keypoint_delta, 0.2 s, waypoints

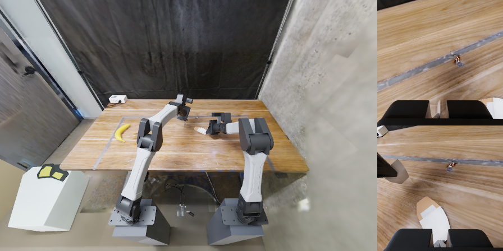R 133 687 616, -57 56 61, 82 35 44, 0. L -26 639 695, 28 74 61, 91 -1 -41, 0. Camera 700, 0 70 71, 100 0 0

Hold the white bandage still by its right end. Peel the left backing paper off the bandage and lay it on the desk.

R500486501500497503500497504 L466493504482506502481505500
